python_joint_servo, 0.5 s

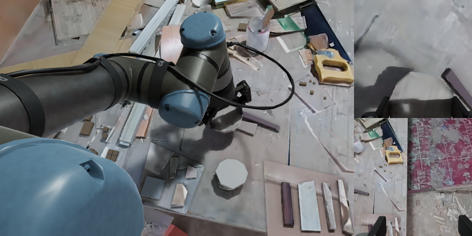R joints -72 -54 -111 -78 84 15, 372 -321 430, 47 2 -88, 1 -100 -2, 88. L joints -94 -102 -122 -45 83 -40, 462 68 61, 4 -13 -99, 59 -80 13, 76. Camera 77 -2 767, 44 23 -86, 25 -96 -13
right.servo_j([-1.260, -0.946, -1.940, -1.369, 1.470, 0.270])
right.gripper.move(0.088)
left.servo_j([-1.645, -1.776, -2.131, -0.790, 1.442, -0.704])
left.gripper.move(0.076)

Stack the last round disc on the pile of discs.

left.servo_j([-1.828, -1.604, -2.291, -0.837, 1.547, -0.887])
left.gripper.move(0.066)
